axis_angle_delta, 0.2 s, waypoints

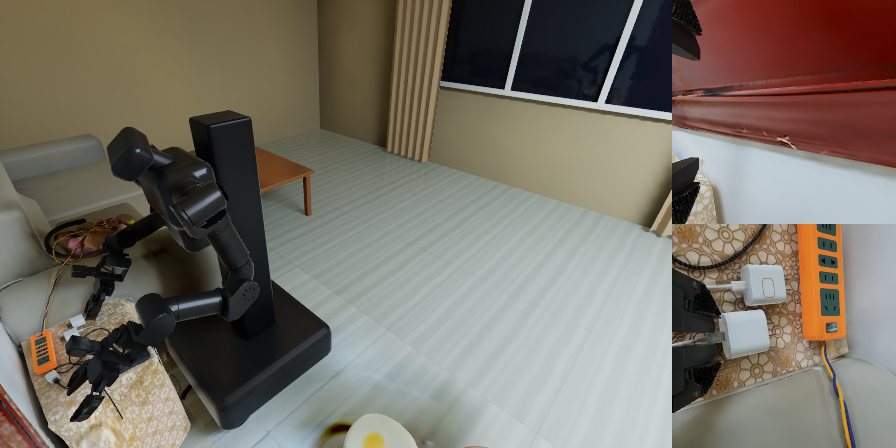R 346 -275 28, 61 -10 -78, -14 -99 1, 11. L 485 231 140, 80 -11 -59, -13 -99 0, 82. Camera 359 1141 1065, -60 -61 -52, -72 70 0

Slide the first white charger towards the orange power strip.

right position: -0.8 0.6 -0.2; rotation: 0.28 0.33 0.90 0.3; gripper: 0.0
